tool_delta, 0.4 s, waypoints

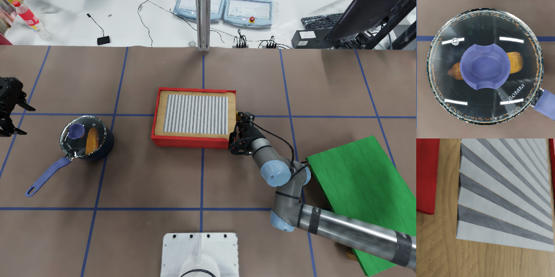R 140 720 363, -23 49 84, 2 -86 51, 45. L -551 550 266, 0 100 0, 0 0 -100, 76. Camera 788, 1 93 36, 100 -1 0

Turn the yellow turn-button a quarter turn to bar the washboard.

R498504501557500516501 L500500500500500500501
